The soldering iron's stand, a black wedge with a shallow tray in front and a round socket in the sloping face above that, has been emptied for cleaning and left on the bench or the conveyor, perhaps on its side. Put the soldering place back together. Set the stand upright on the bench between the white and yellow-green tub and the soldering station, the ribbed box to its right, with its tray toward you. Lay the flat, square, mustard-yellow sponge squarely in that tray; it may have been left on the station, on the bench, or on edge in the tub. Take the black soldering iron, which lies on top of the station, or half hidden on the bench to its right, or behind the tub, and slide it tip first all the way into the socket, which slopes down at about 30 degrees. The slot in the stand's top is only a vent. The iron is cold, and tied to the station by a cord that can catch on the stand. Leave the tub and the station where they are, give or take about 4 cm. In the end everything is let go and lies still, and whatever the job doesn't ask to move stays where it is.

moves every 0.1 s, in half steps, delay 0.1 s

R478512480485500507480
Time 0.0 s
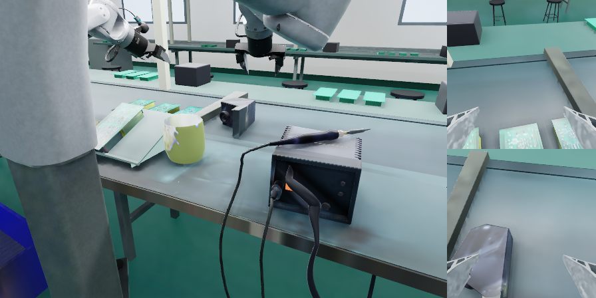C523 R532539479516581556595503469082e533494366 L448537520549556567582498442083e355518432

R456522461470502512480
R442530452465500511470
R434540443461500509480e506466529
R444546450461500507487e505458540
R465538464464502503500
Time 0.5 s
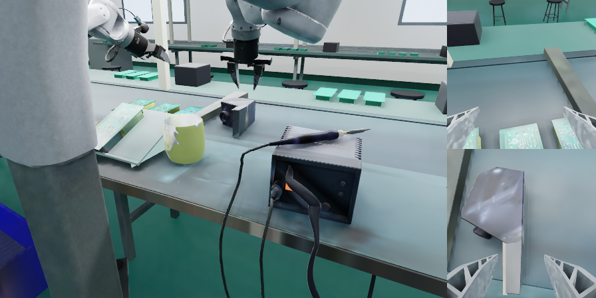C523 R518550464507597525594502467043e533492371 L448537520549556567582498442083e355518432

R481520485480502502500
R490502502
hold
hold
hold
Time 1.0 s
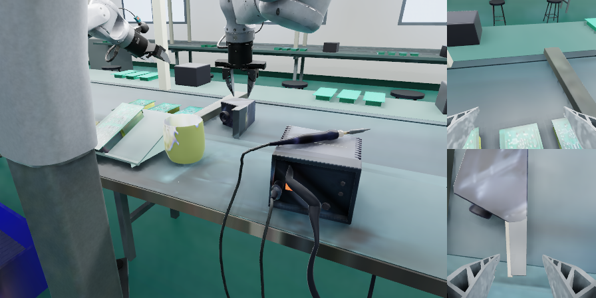C523 R516552463506598516594500466042e532489376 L448537520549556567582498442083e355518432

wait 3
R503524504
R503546506
R499558504
R499558504e496498511
R502538502503498514478e509484494
R516514499506498519478
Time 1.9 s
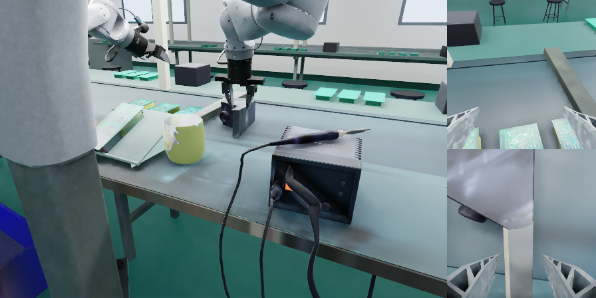C523 R514564464501598518595505468032e531491375 L448537520549556567582498442083e355518432

R531504492511504526486
R528506489513504534500
R539510482511504537500e519488460
R539512482511502537500e519474472
R551514480510502531500
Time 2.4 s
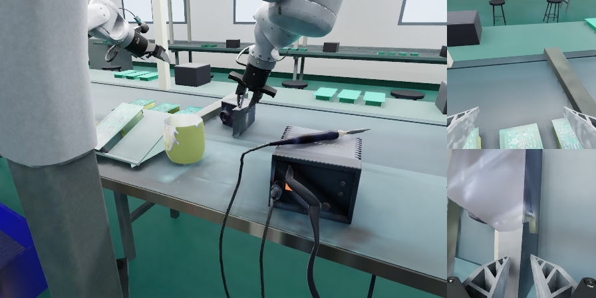C523 R518564464469590529587539471018e535490369 L448537520549556567582498442083e355518432

R555518479508504529500
R549522479503504518500
R547524481501504506500
R538524487
R534528485e499486516
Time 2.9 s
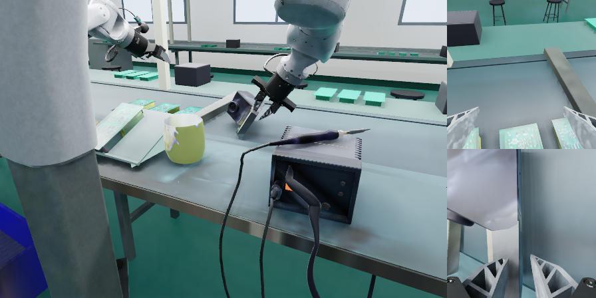C523 R528568460456583534580553472018e536487368 L448537520549556567582498442083e355518432

R526530487498500498506e500484520
R529528490497498496506
R516522497500500498519
R506520499500500500516
R509502494500500502521
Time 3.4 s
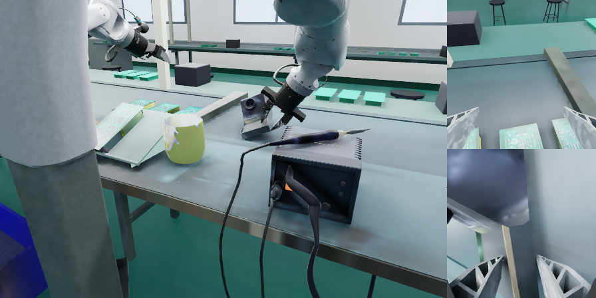C523 R534575458457584534580553472038e536485371 L448537520549556567582498442083e355518432

R519488490500500500513e507478503
R524458489500500498512e515460491
R528436487497500496507
R508424523486496482513
R492424554474492468510
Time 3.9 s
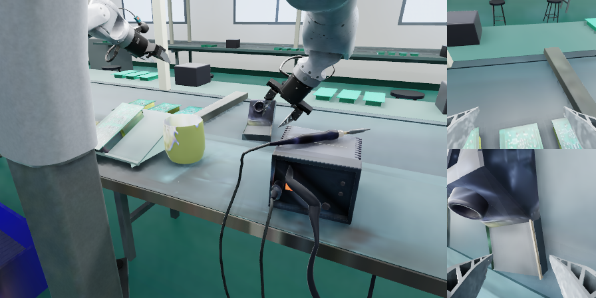C523 R538567456459586530581549469058e536479372 L448537520549556567582498442083e355518432

R463412586483486454518
R472412591488484439513e459398583
R467432586492490445511e447424585
R477462574491494451505
R489488537493498473500
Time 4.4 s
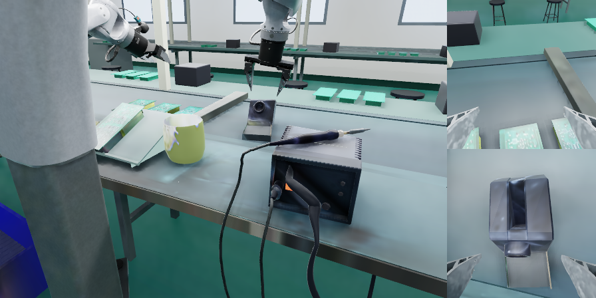C523 R534551475501599514595503469081e529459390 L448537520549556567582498442083e355518432

R489496516499498492500
hold
hold
hold
R499526506500490502500
R501550514500482502500
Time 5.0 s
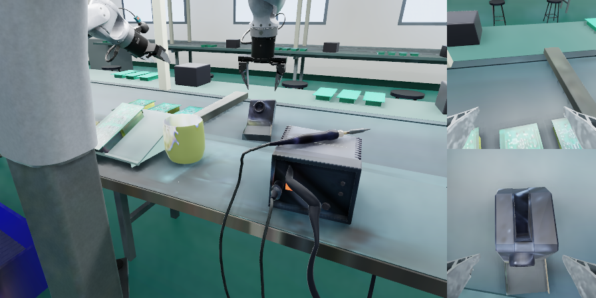C523 R533551477504599514596500471081e524458396 L448537520549556567582498442083e355518432

R496568509498490502500
R495570507
R495556505e476524525
R496542503e477514521
R502518502500498498460
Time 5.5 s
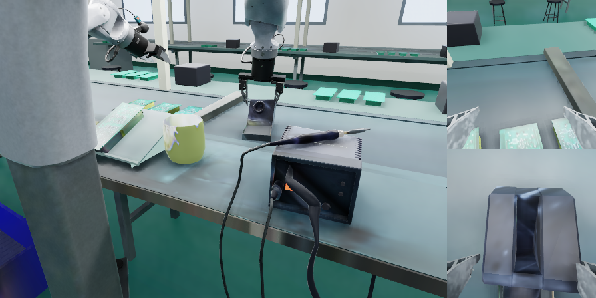C523 R532565480502599514597501477081e520466401 L448537520549556567582498442083e355518432

R500508500500500500460
R500504498500500500460
R500502498500500500460
R500502498500500500460
R500502498500500500460
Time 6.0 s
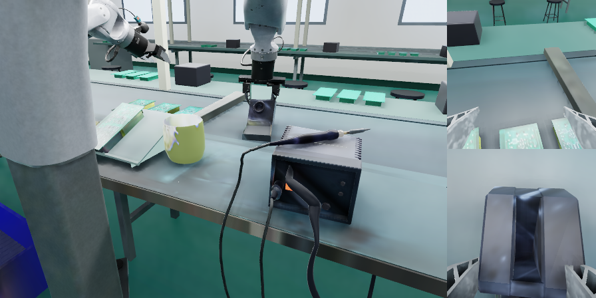C523 R533566480503599514597501477059e519466401 L448537520549556567582498442083e355518432

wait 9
R500486498
R500470498
R499434496
R499404494502502500490
R486426458504510499490e535416447
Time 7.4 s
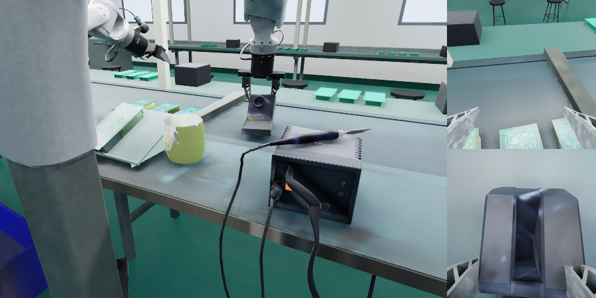C523 R532557477503599512597500476059e523460396 L448537520549556567582498442083e355518432

R475460419506516499490e546420422
R470482384500514500490
R468482382502512500490
R464484383500512500490
R461486381500512502490
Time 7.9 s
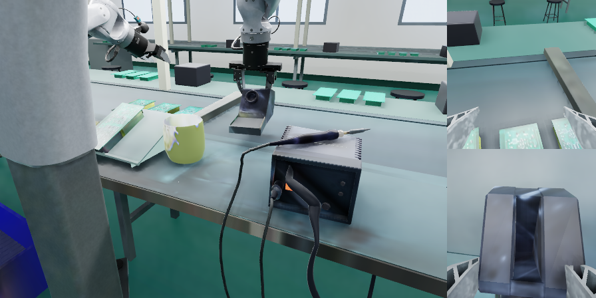C523 R524552454506599513594499465059e532447380 L448537520549556567582498442083e355518432

R462484385502508502490
R460484383500508502490
R460484385500508502490e524522381
R460484385502506502490e520542370
R464500407505506503490
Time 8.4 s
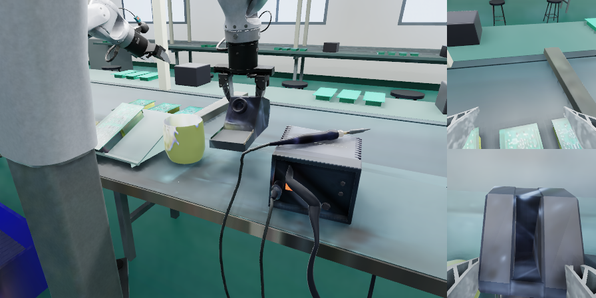C523 R514550419508599511591497458059e539447354 L448537520549556567582498442083e355518432

R468514427503506504490
R485526462
R492534491
R500522500
R500508498
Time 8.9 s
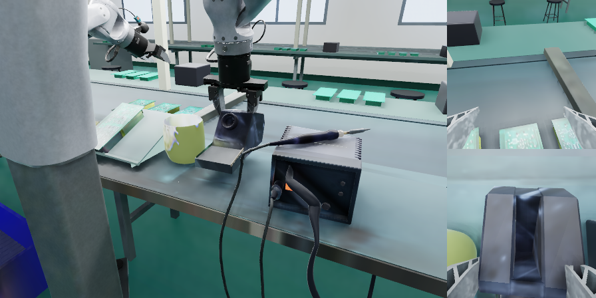C523 R510556410507599512589499455059e540453342 L448537520549556567582498442083e355518432

R503500504
R503498506
R501498504
R501498504
R501498504
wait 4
R502514500
R502530500
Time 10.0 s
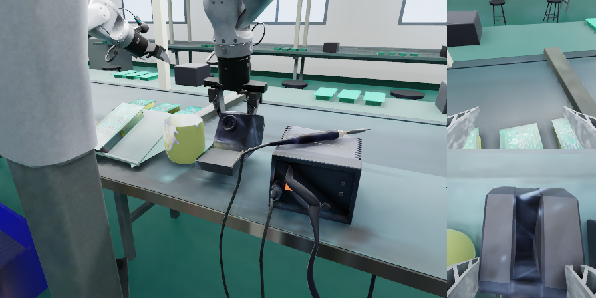C523 R511557411507599513589499455059e540453344 L448537520549556567582498442083e355518432

R501538496
R499536494
R499528494
R499520494
R499510496500500502524
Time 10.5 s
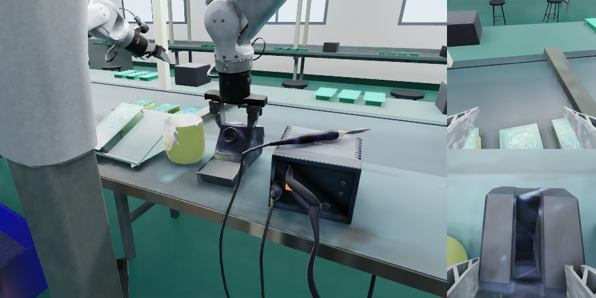C523 R511564410507599513589499455059e541454348 L448537520549556567582498442083e355518432

R500504498500500502524
R501502496498502500520
R501502494
R499502496
R499502496
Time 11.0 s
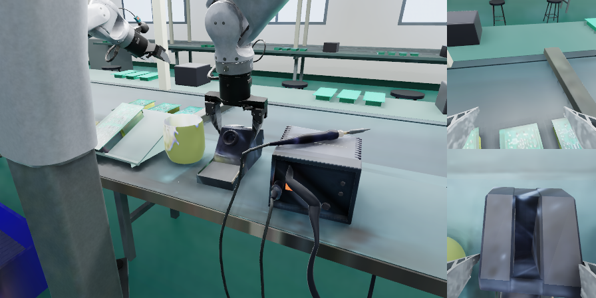C523 R511564410507599513589500455081e541454348 L448537520549556567582498442083e355518432

R499502496
R499502496
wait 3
R500488498
R499474496
R493446497
R491424496
R456426506501496504477
R423436514497494505477
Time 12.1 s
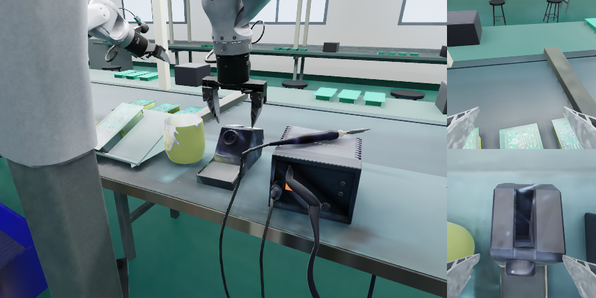C523 R508554408506599510589499455077e540452343 L448537520549556567582498442083e355518432

R406452518498492502474
R398468519500492502486e490468596
R403474516489496504488e484476609
R412474519479502506494
R453484521488500502500
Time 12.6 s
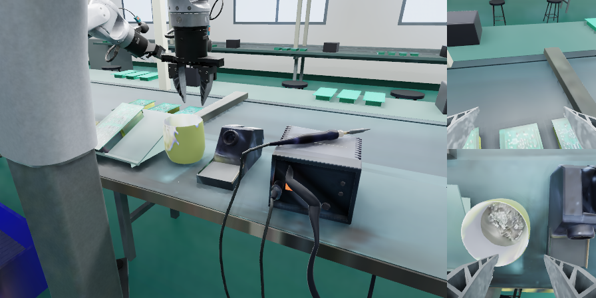C523 R482542412500600501589500454042e538444361 L448537520549556567582498442083e355518432

R484496511
hold
hold
hold
R537506503511496502521
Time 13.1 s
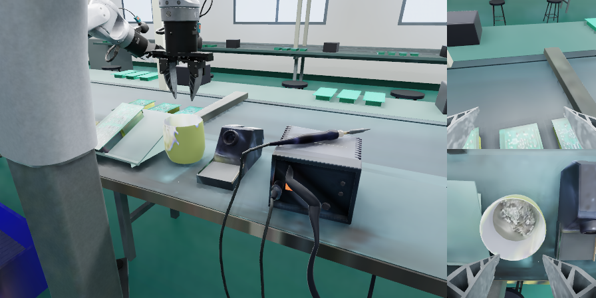C523 R480542413500600500589500455042e537446364 L448537520549556567582498442083e355518432

R576512504521492502521
R604512499510502500516
R616510500500508498506
R628508508499510494507e504538426
R627508506499510494505e501536439
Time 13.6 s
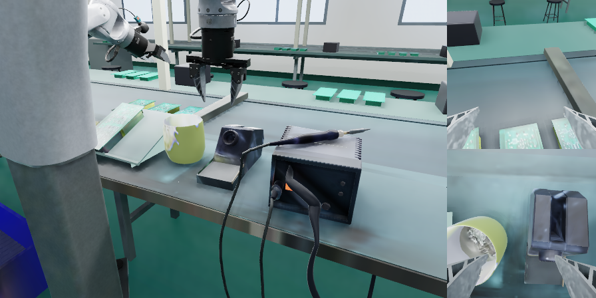C523 R503544414502600506591501459067e540452347 L448537520549556567582498442083e355518432

R625510505499510496507
R625510505499508494505
R627510504499508494507
R625510505497508494505
R626512497495506497506
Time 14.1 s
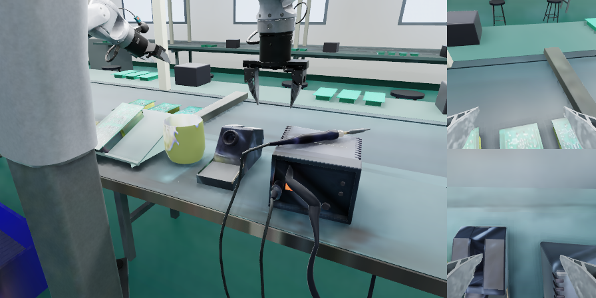C523 R539547415508600504588495454078e540456339 L448537520549556567582498442083e355518432

R622510491496502501500
R598506479496500509500
R576504469495498515500
R554490482495498505500
R532484496e495468519
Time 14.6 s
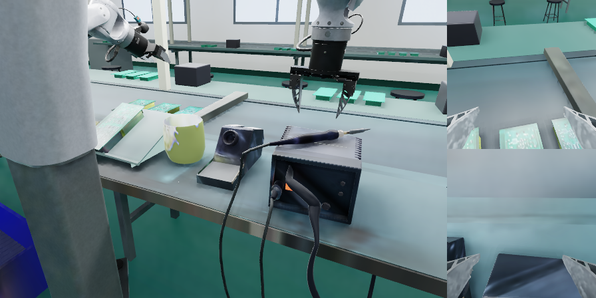C523 R560549411499600500589501455081e540451342 L448537520549556567582498442083e355518432

R509492502
hold
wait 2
L490500490496500501500
L479502477494500499500
L453502454488498500500
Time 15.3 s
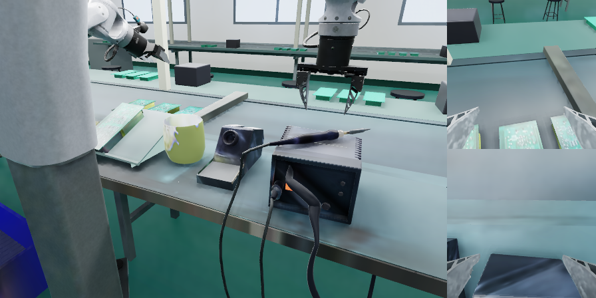C523 R561549411500600500589500455081e539448345 L446537518549557566582497442083e351517430

L432506431482498501500e423470470
L422504421480500500500e402450466
L411506417478500504500
L411506415478498504500
L415508414476496502500e405414451
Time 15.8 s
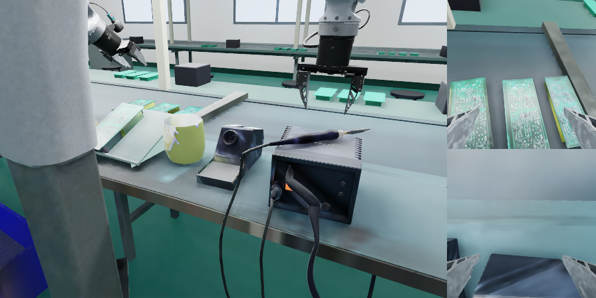C523 R561549411500600500589500455081e539448345 L430538500549568555582486445083e336510422

L416512410469492506500e417408461
L413516408464488513500
L424516409458480516500
L430516409455476519500e470442491
L444512417460470524500e477420527
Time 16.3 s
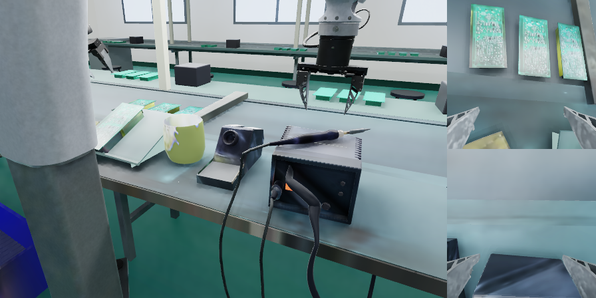C523 R561549411500600500589500455081e539448345 L408541473535589530591475467083e321490415

L449516424463466531500
L463514432466468535500
L468512441470468536500
L471506467483480530500
L475504484492490520500e533412545
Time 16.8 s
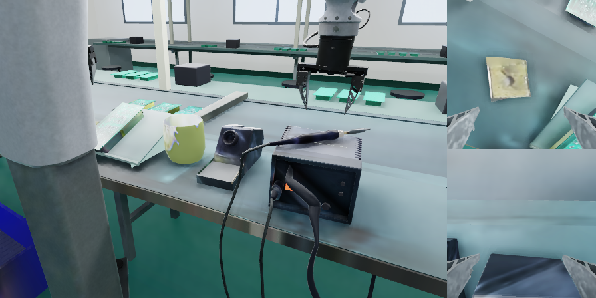C523 R561549411500600500589500455081e539448345 L399544456504600508600496501083e321465429

L488504490496494509500e516468519
L496502499
hold
hold
hold
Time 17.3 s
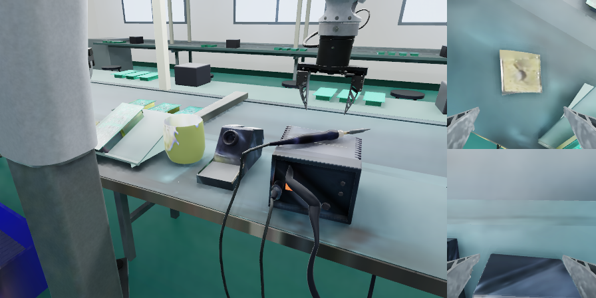C523 R561549411500600500589500455081e539448345 L397545455500600506600500504083e324457433

hold
L498502502e500498500
L491506506500496500500e497504496
L482512512500492502500e492514489
L478518514502490500500e487524484
L478526512502490500500e484532481
L482530512500490500500e486544482
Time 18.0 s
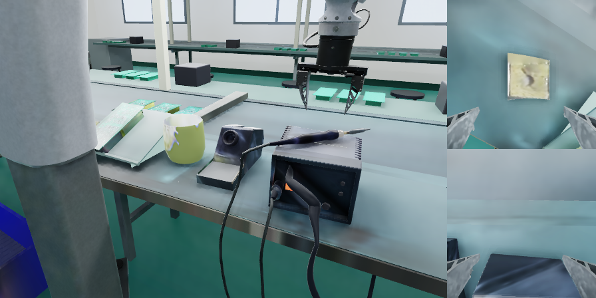C523 R561549411500600500589500455081e539448345 L393549458499600507600500510083e322460431

L485536507498490498500e489550484
L492544500498494498500e491554485
L498550490e499552492
L506556487e504566497
L515562483494504501500e507588497
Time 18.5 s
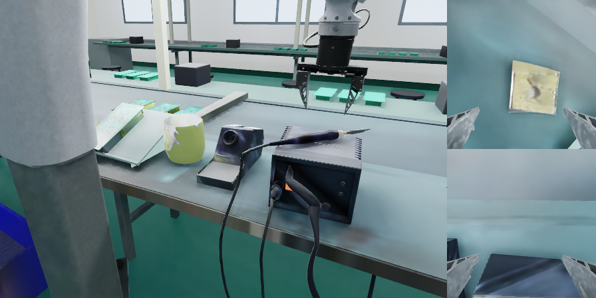C523 R561549411500600500589500455081e539448345 L391556460500600508599499515083e322466431

L525564479494506499500e509606494
L526554477494508501500e507620482
L522534486498510502500e500626469
L517520493500508502500e489630455
L509512494e481632441
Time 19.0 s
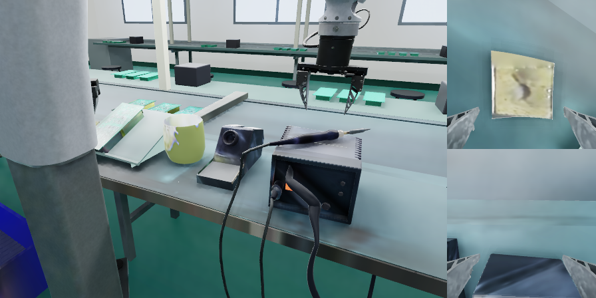C523 R561549411500600500589500455081e539448345 L397567457500600506600500509083e328467439

L502506498e473632432
Le468632427
Le467632425
Le467632425
Le467632425
Le467632425
Le467632425
L500520502
L499538506
L497544505
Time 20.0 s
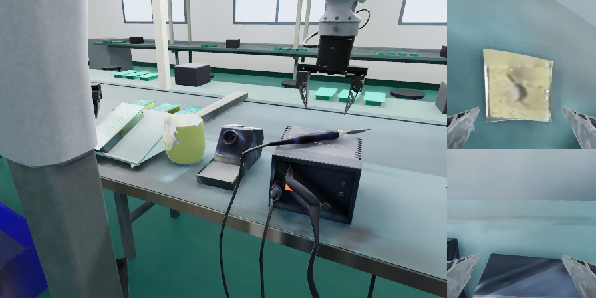C523 R561549411500600500589500455081e539448345 L398571457500600505600499508083e331467442

L498542502
L498532500
L498524500e527484523
L500512502500502500494e524480520
L499500506502502502494
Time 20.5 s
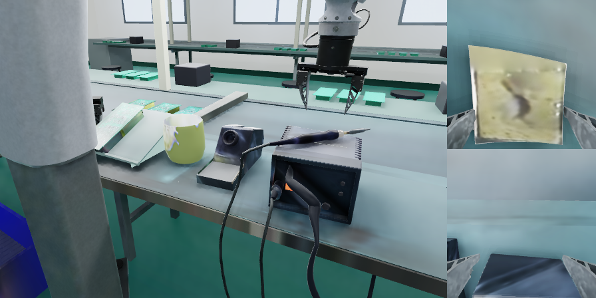C523 R561549411500600500589500455081e539448345 L398579457500600505600500508080e336466447

L501498504500500500487
L500498500500500500487
L500498502500500500487
L502498502500500500487
L502500502500500500487
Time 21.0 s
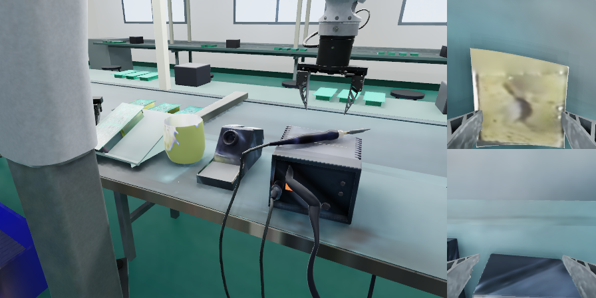C523 R561549411500600500589500455081e539448345 L398579457500600505600500508068e337464448

L500500502500500500494
L500500500500500500494
L500500500500500500494
L500482500500500500504
L500464500
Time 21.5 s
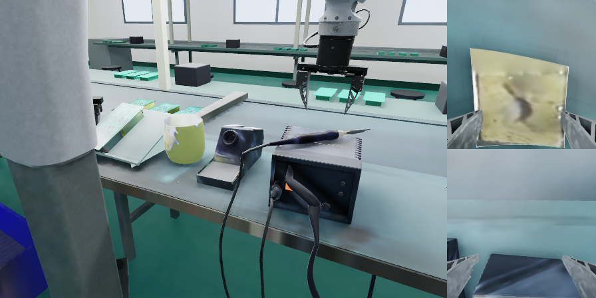C523 R561549411500600500589500455081e539448345 L397578457499600505600500508068e336464447

L507430497494492491500
L511402494489484484500e439486434
L520386498487476474500e428508412
L526382497483472466500
L541396492485476466500
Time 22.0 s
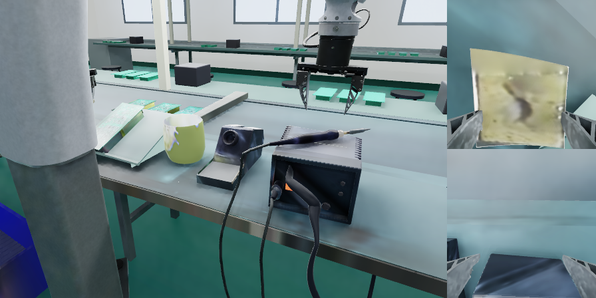C523 R561549411500600500589500455081e539448345 L399557454511599494597490521068e324464434

L557412487490484469500
L577436477497498472500
L596454470501506473500
L613462462503514475500e533582533
L634462456507520472500e554622541
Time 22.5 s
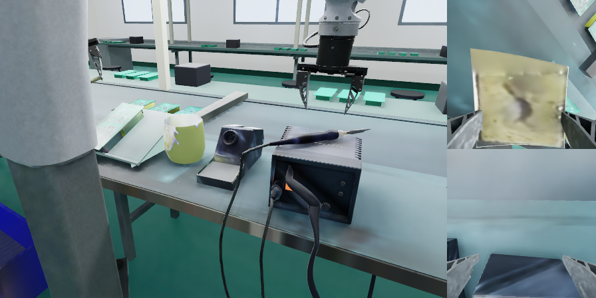C523 R561549411500600500589500455081e539448345 L416541449536593489590468530068e323479427

L650462441510526476500e586642555
L652464433510530480500e608630567
L631470430512530490500
L609482431512526500500
L607484419511528506500e643502597
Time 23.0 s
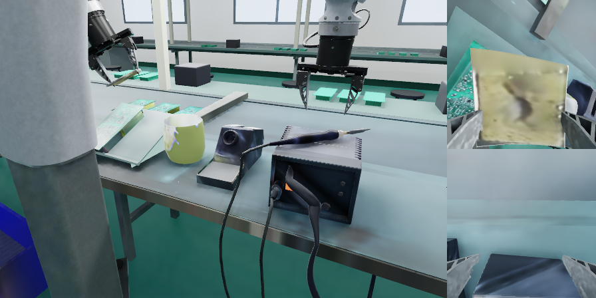C523 R561549411500600500589500455081e539448345 L447535434542590490591459507068e348500441

L602490416513530514500e654440617
L594494425520530519500
L592496426520530519500
L591496424518530519500
L594496425518530519500e688404503
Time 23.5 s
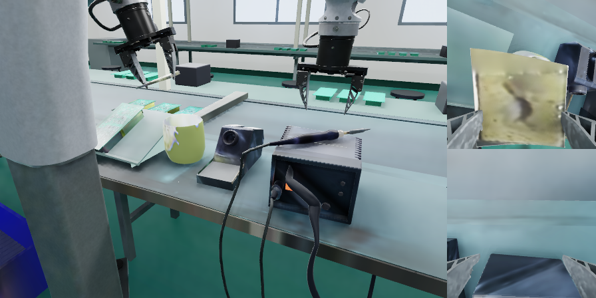C523 R561549411500600500589500455081e539448345 L471534413525597492595474480068e390490457

L590506426518528519500e672418472
L587514431517524517500
L575536435513520516500
L565554437510514512500
L551580446508508511500e579508432
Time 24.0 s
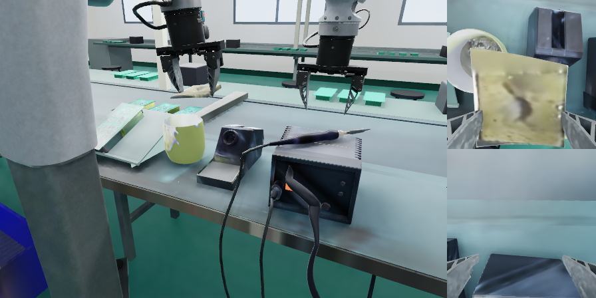C523 R561549411500600500589500455081e539448345 L492541396509600501591492460068e426479448

L543596449506506509500e562522431
L534602463506504509500
L528602464503502507500
L515578483
L506556497
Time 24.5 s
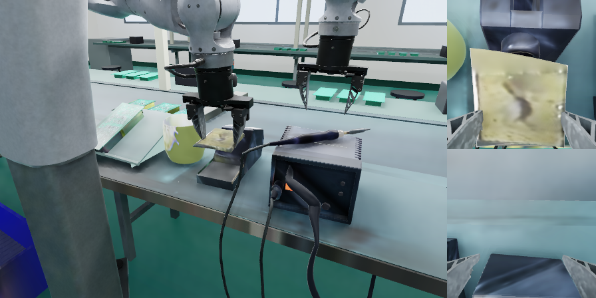C523 R561549411500600500589500455081e539448345 L501564387504600505590499457068e438485434

L503528504
L498510500e497516494
Le497512496
L497502496
hold
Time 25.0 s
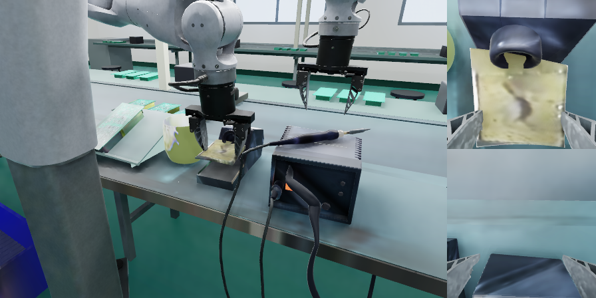C523 R561549411500600500589500455081e539448345 L501567387503600505590499457068e438489432

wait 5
L502510498
L502520498
L501534496
L501542496
L500532498500502502500
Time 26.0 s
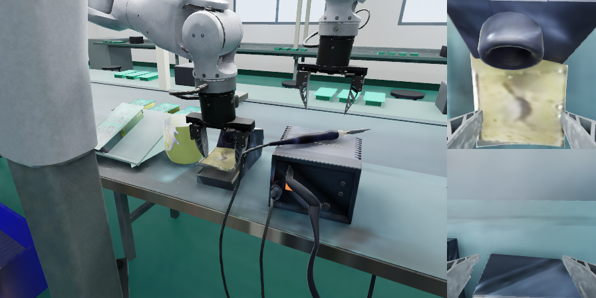C523 R561549411500600500589500455081e539448345 L502572387504600505590499457068e438490431

L500520500
L502514502e498516490
L502512502e497518493
L500508500500498500514
L500504500500498500513
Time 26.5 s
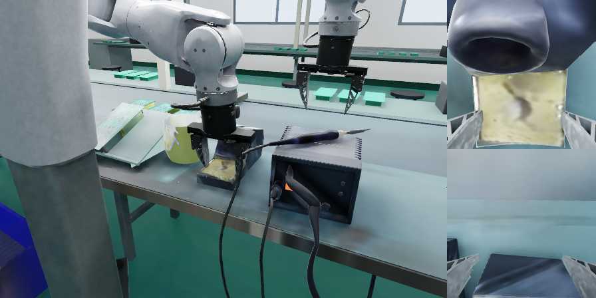C523 R561549411500600500589500455081e539448345 L502577386503600505590499456070e438494428

L500502502500498500508
hold
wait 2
L498490502
L498478502
L497446496
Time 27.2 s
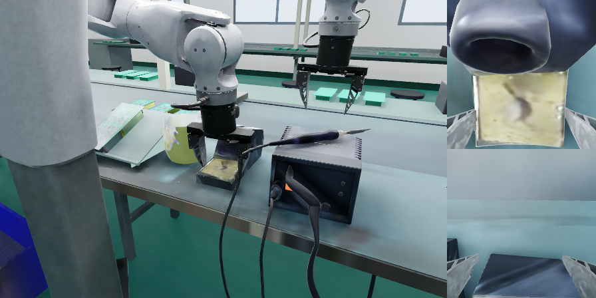C523 R561549411500600500589500455081e539447345 L501575387503600505590500457080e436493431

Re493472518 L496420491499502496500
Re490464522 L494398513496502476500
R506496499 L489388539493500461500
L470402559493498463500
Re490468522 L455416563496500470500e407452591
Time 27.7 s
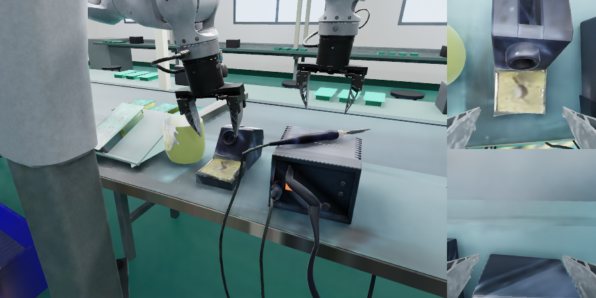C523 R561548411501600500589499455081e538444347 L499554391520598501589482458080e428486443

Re487460529 L434444571503502483500e407446577
R506496497 L420464580509502492500
L410480582510502498500
Re485468529 L406486583510502500500
R481488473503522493475e474442501 L404488583511502502500
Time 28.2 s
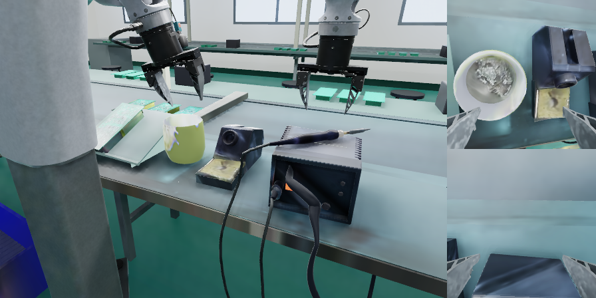C523 R560549411500600500589500455081e537439349 L480543409530595504586475456080e402477460

R471470442499540482475 L403486581511502502500e378454521
R458454416499550484477 L404486583512502500500e372452510
R459444402497556486489 L404486583512502500500
R464444395502556491488 L410480582510492512500
R470444394509556494492 L418474585508482521500
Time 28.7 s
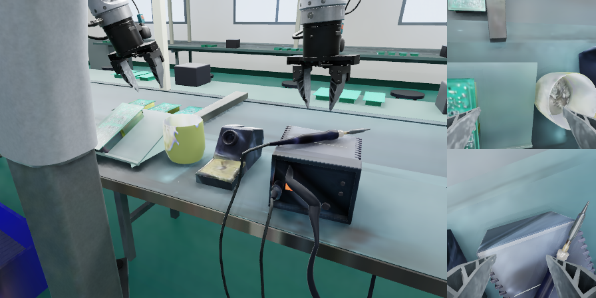C523 R550540389510599494560490421045e526423339 L452540432525596514587484454080e372467464

R479458408516548499500 L450470569506480523500
R490468427523536502500 L470472555505478526500
R500482459516522501500e455484447 L493482528505490513500
R510488486508512499500e481496477 L504492511e511480502
R508496499504506499500 L502496502e504484499
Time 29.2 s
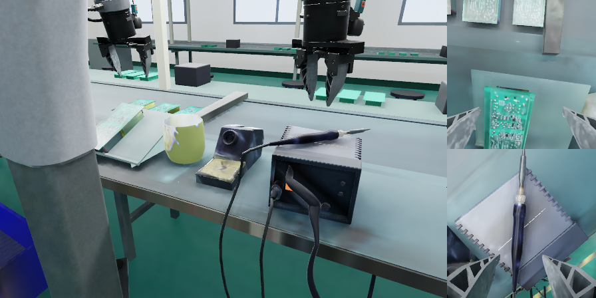C523 R545534375507600502540499408042e513414325 L444536443507598519594500465080e368461463

R507498497504506497500 L502496502
R507498497504506497500
R505498495504506499500
R506500497
R504500497
